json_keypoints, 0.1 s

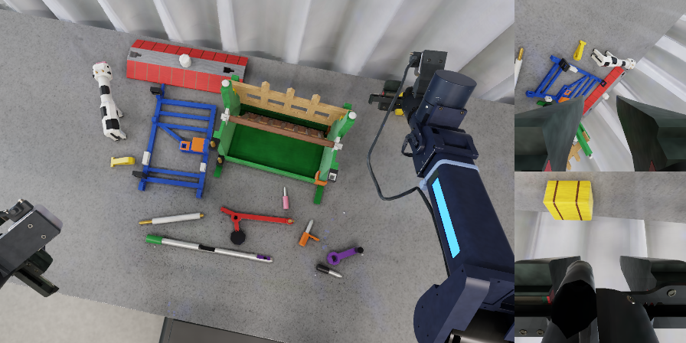R 682 -268 112, 76 0 -65, -4 100 -5, 52. L 289 316 258, 64 13 -76, 51 66 55, 34. Camera 311 -16 768, 21 3 -98, 18 -98 1
{"right": {"points": [590.9, -268.4, 190.7, 683.3, -304.2, 114.1, 680.3, -232.7, 110.6]}, "left": {"points": [211.9, 300.2, 348.3, 302.7, 333.4, 272.4, 275.2, 298.1, 242.9]}}

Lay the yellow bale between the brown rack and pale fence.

{"right": {"points": [592.3, -302.7, 156.6, 683.5, -334.8, 76.7, 678.5, -262.4, 75.0]}, "left": {"points": [212.0, 300.3, 348.3, 302.9, 333.4, 272.4, 275.3, 298.1, 242.9]}}
